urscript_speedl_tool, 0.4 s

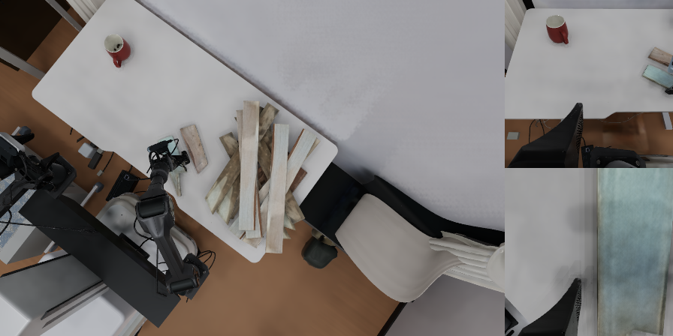R -328 1424 142, -4 99 15, 93 -1 36, 99. L -675 1100 160, 46 68 57, 81 -5 -59, 100. Camera 1443, 0 100 8, 100 0 0

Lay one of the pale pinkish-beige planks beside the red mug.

speedl(in_tool([-0.059, 0.087, -0.181, -0.02, -0.07, 0.17]), a=5) # right
rq_move(0) # right
speedl(in_tool([0.000, 0.000, 0.000, 0.00, 0.00, 0.00]), a=5) # left
rq_move(0) # left
